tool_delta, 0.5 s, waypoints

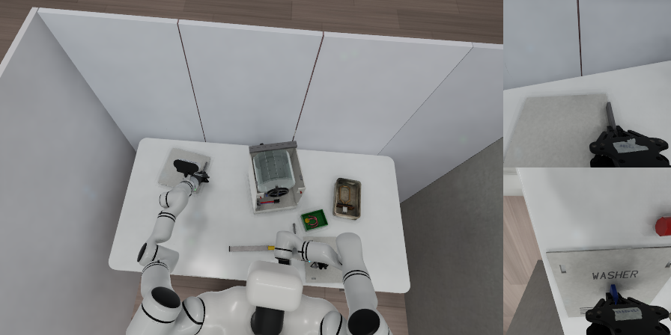R 333 1248 168, 64 77 0, 0 0 100, 7. L -189 1237 528, 17 77 62, 97 0 -26, 7. Camera 1269, 2 91 41, 100 -2 0

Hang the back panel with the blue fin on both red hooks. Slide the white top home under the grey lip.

R466540399511532546493 L560524403492500510493
